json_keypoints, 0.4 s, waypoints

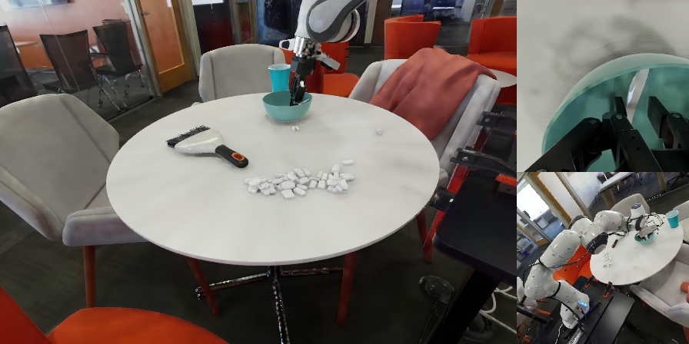R 736 -108 36, 13 16 -98, -72 69 2, 28. Camera 184 625 371, 60 -58 -55, -73 -68 -7
{"arm": {"points": [719.8, -127.8, 153.2, 753.0, -125.0, 35.5, 718.5, -91.7, 36.3]}}

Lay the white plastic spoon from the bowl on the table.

{"arm": {"points": [722.2, -129.5, 149.9, 756.9, -127.7, 32.5, 722.2, -94.1, 32.7]}}
